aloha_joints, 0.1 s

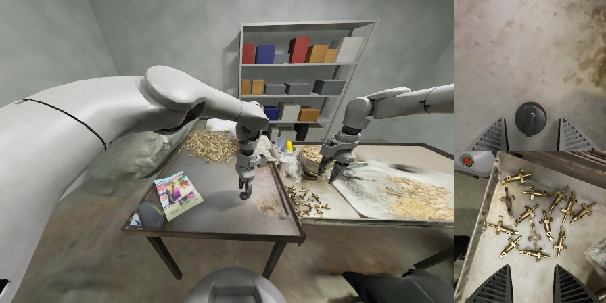R joints 78 -60 -149 -77 20 12 70, 518 -453 112, 0 0 -100, 96 29 0, 49. L joints -57 -9 125 -62 -96 65 -26, 496 -56 40, -1 0 -100, -94 -35 1, 60. Base. Camera 49 25 573, 84 0 -54, 0 -100 -1
[-0.993, -0.154, 2.177, -1.077, -1.684, 1.141, -0.460, 0.50, 1.358, -1.042, -2.607, -1.352, 0.353, 0.213, 1.225, 0.41, 0.000, 0.000, 0.000]

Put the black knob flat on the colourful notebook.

[-0.964, -0.165, 2.185, -1.058, -1.680, 1.129, -0.451, 0.49, 1.358, -1.042, -2.607, -1.352, 0.353, 0.213, 1.225, 0.42, 0.000, 0.000, 0.000]
